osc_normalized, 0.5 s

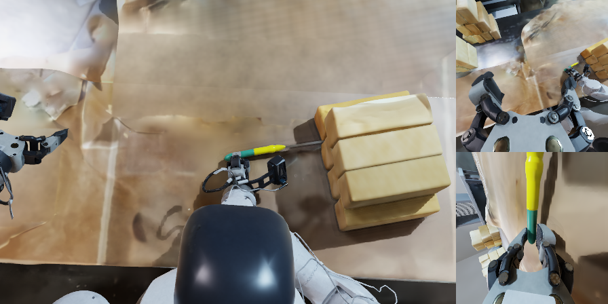R 425 -14 27, 78 2 -62, -61 -20 -77, 17. L 355 354 507, 80 -20 -57, -25 -97 -1, 120. Camera 68 -7 1458, 25 1 -97, 5 -100 0

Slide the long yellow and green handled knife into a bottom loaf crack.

[0.003, -0.065, -0.003, 0.004, -0.006, 0.014, 1.00, 0.000, 0.000, 0.000, 0.000, 0.000, 0.000, -1.00]
